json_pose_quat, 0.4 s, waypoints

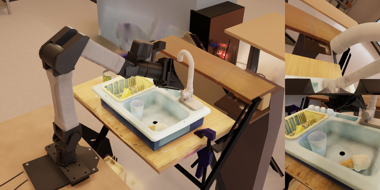R 440 -51 131, 87 -35 -35, -11 -83 54, 26. Camera -317 -825 826, 50 66 -56, 80 -61 0
{"arm": {"position": [0.440, -0.051, 0.131], "rotation": [0.273, 0.815, 0.098, 0.501], "gripper": 0.026}}

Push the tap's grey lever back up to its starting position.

{"arm": {"position": [0.444, -0.032, 0.119], "rotation": [0.259, 0.820, 0.120, 0.496], "gripper": 0.027}}
